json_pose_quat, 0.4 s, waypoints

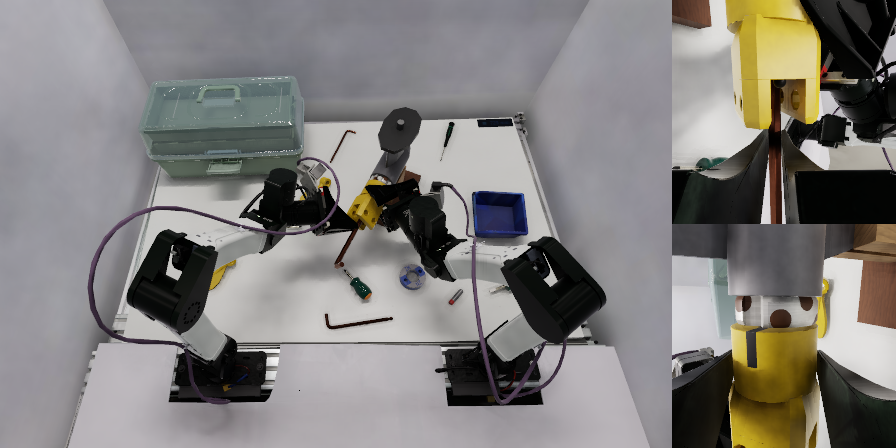R 367 -57 152, 91 35 -23, -13 -29 -95, 63. L 289 2 153, 25 -91 -33, -22 -38 90, 10. Camera -167 25 946, 50 2 -87, -1 -100 -2
{"right": {"position": [0.367, -0.057, 0.152], "rotation": [0.468, -0.692, 0.369, -0.406], "gripper": 0.063}, "left": {"position": [0.289, 0.002, 0.153], "rotation": [0.554, 0.815, -0.023, 0.170], "gripper": 0.010}}

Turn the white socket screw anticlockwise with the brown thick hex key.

{"right": {"position": [0.368, -0.056, 0.152], "rotation": [0.589, -0.584, 0.390, -0.401], "gripper": 0.057}, "left": {"position": [0.288, 0.002, 0.153], "rotation": [0.554, 0.815, -0.023, 0.168], "gripper": 0.000}}
